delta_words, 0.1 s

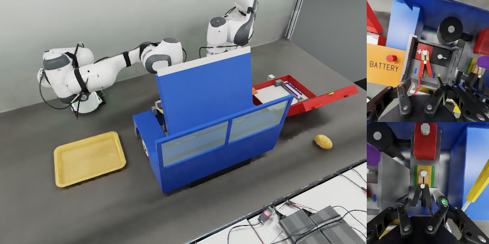R -33 871 964, 6 99 -10, -88 0 -47, 75. L 150 818 1047, 2 100 -3, -76 -1 -65, 76. Camera 1077, 0 71 70, 100 0 0

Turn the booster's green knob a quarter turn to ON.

R left 1 up 33 near 2 tipaway 0 open 1 L right 0 close 1
